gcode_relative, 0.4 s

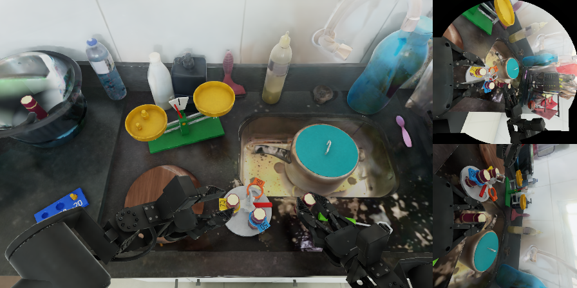R 341 -67 60, 86 34 -37, 37 -93 0, 31. L 321 142 109, 38 -73 -57, -89 -45 -1, 41. Camera 140 162 691, 50 -1 -87, -1 -100 0

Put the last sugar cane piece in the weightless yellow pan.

T1 G91 G1 X19.6 Y17.6 Z51.0 A0.1 B0.5 C0.7 S0.0
T2 G91 G1 X0.0 Y0.0 Z0.0 A0.0 B0.0 C0.0 S41.7
